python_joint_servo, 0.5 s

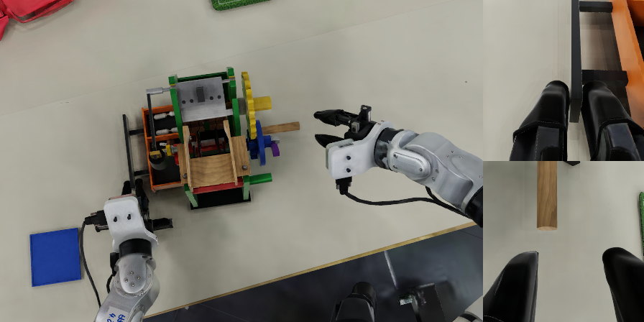R joints -68 -83 78 2 27 -14 15, 353 -155 90, 62 56 -55, 71 -9 70, 33. L joints -24 52 -38 -8 -58 4 32, 356 157 28, 93 -9 -36, -10 -100 0, 5. Camera 149 32 835, 24 -7 -97, -27 -96 0
right.servo_j([-1.186, -1.442, 1.357, 0.039, 0.471, -0.252, 0.268])
right.gripper.move(0.033)
left.servo_j([-0.424, 0.912, -0.669, -0.145, -1.015, 0.069, 0.558])
left.gripper.move(0.005)

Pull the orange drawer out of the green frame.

right.gripper.move(0.034)
left.servo_j([-0.429, 0.911, -0.675, -0.139, -1.010, 0.070, 0.534])
left.gripper.move(0.000)
